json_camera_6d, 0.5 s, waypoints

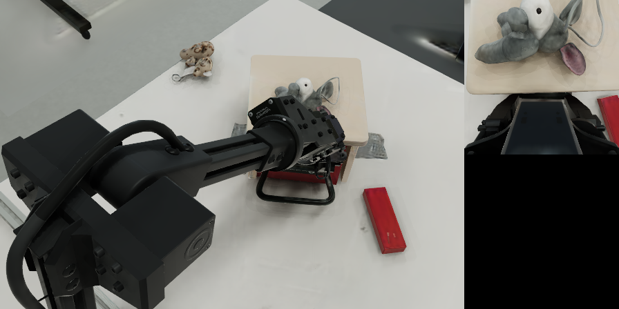R 84 6 638, 5 15 99, 99 10 -7, 53. Camera 597, 0 -59 -80
{"arm": {"position": [0.084, 0.006, 0.638], "rotation": [0.105, -0.984, 0.142, 0.993, 0.097, -0.066], "gripper": 0.053}}

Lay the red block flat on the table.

{"arm": {"position": [0.133, 0.033, 0.610], "rotation": [0.015, -0.939, 0.345, 1.000, 0.004, -0.031], "gripper": 0.056}}
